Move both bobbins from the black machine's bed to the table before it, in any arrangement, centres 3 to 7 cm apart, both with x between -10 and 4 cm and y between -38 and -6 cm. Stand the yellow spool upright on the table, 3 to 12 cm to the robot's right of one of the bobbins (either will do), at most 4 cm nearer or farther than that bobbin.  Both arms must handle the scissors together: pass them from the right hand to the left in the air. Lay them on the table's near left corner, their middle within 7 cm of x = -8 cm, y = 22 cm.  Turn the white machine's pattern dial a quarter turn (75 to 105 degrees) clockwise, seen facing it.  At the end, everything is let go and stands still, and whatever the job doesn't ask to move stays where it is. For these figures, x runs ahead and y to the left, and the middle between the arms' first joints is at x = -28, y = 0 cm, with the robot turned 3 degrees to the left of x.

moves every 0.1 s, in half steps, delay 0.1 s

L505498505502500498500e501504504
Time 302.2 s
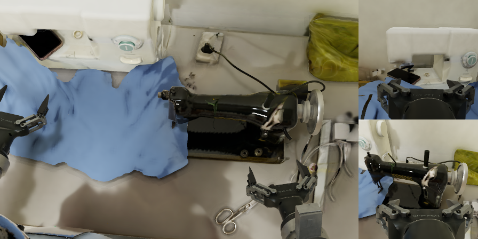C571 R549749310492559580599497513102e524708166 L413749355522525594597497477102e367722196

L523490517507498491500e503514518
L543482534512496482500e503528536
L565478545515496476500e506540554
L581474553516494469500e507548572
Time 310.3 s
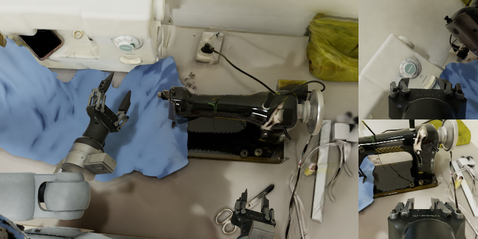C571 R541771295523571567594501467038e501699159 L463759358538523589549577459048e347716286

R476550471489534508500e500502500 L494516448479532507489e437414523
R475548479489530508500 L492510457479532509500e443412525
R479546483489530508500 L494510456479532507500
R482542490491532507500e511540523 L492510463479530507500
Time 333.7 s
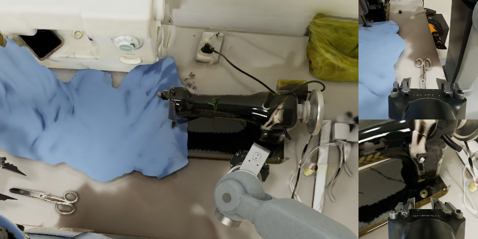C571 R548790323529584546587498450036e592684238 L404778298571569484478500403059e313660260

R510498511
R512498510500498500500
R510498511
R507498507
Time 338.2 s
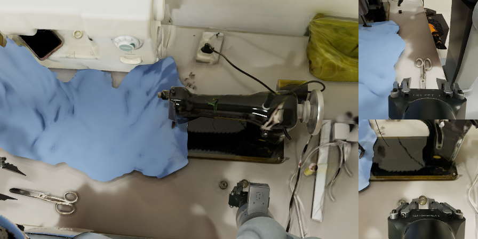C571 R540792305505584554600498493019e595668228 L404778298571569484478500403059e313660260

R503516493
R501516494
R501516494
R501516496
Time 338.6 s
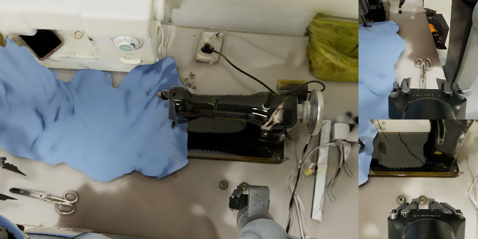C571 R540794305505584553600498494019e595668229 L404778298571569484478500403059e313660260

R499514496
R499508496500500500518
R499504496500500500518
R502504498500500500514
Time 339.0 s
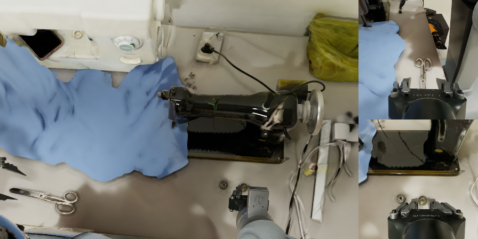C571 R540795304505584553600498494032e595669229 L404778298571569484478500403059e313660260

R502504498500500500505
R502504498
hold
hold
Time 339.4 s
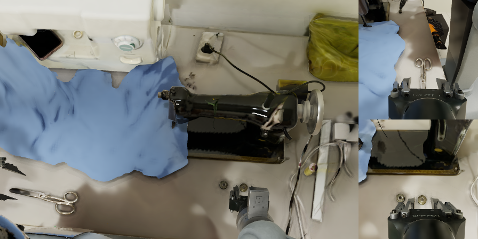C571 R540796304505584553600498494036e595668228 L404778298571569484478500403059e313660260

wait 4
R500484500
R500468500
R519454503500490500500
R539448506500478500500
R572436510502476498500
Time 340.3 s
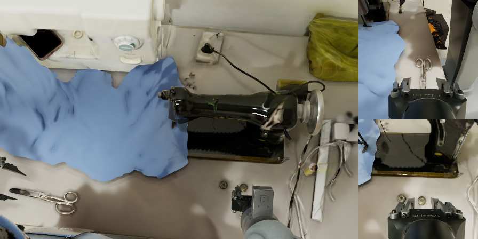C571 R543789304500585553600499502036e594659225 L404778298571569484478500403059e313660260

R587428512502476498500
R599430512501478496500
R601436511501478496500
R595456512501478496500
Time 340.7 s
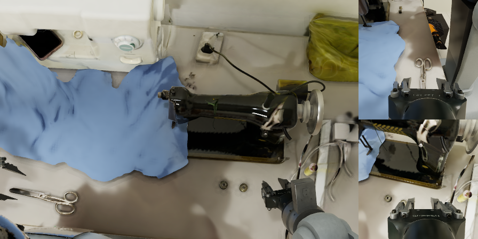C571 R558775305489585552598500521036e592640217 L404778298571569484478500403059e313660260

R591472513501480496500e490462497
R562486509502488498500e495480507
R560500509501486496500
R556508510500478498500
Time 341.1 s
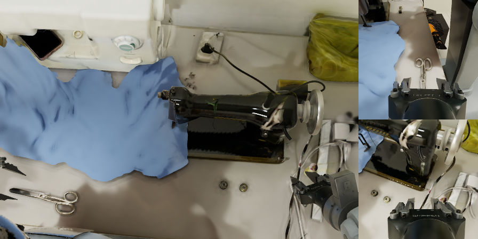C571 R570772306482584551594499534036e590635216 L404778298571569484478500403059e313660260

R548506511500488498500
R540510512502492498500
R530516512500488500500
R532514511500492500500
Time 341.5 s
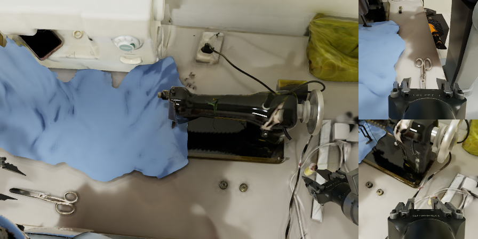C571 R578775308478585549590499544036e591638217 L404778298571569484478500403059e313660260

R526514510
R518516510
R513516508
R511510506
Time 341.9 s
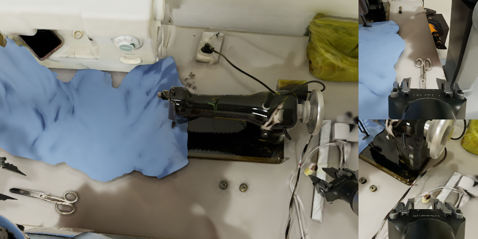C571 R581778310477584548590499545036e592642219 L404778298571569484478500403059e313660260

R509508507
R507508507
R505510505
R507510505
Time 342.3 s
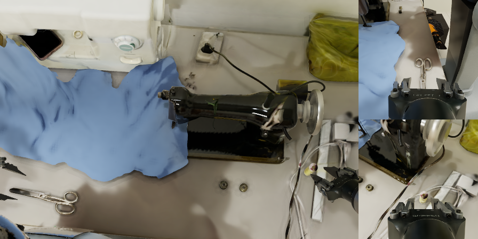C571 R583780311477584549590499545036e593644220 L404778298571569484478500403059e313660260

R507510505
R505506505
hold
hold
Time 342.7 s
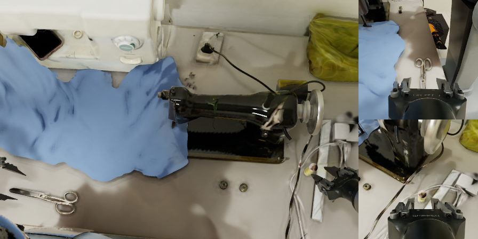C571 R584781311477584549590499545036e593646220 L404778298571569484478500403059e313660260

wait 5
R497510507
R494522511
R492526513
R494524513
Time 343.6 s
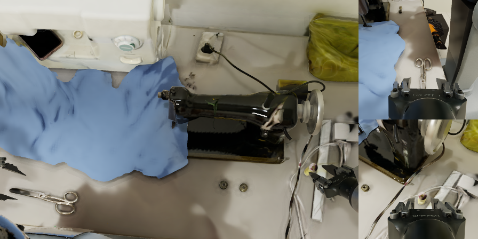C571 R583785313477584549589499545036e594649221 L404778298571569484478500403059e313660260

R496522513500502498500
R496520511
R495510507500500500472
R500504502500500500472
